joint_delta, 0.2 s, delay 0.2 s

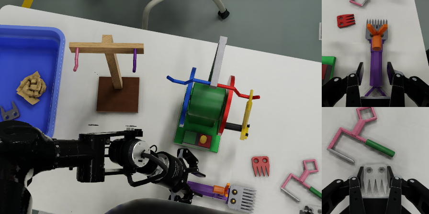R joints 28 -44 -12 79 97 17 22, 271 -335 13, 51 3 -86, 6 -100 0, 46. L joints -45 9 -2 -74 -30 16 22, 255 -23 62, 4 -65 -76, -100 -5 0, 48. Camera 78 32 1034, 35 9 -93, 25 -97 0

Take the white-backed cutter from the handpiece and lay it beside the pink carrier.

R502499499499502489494515 L500500500500500500500501
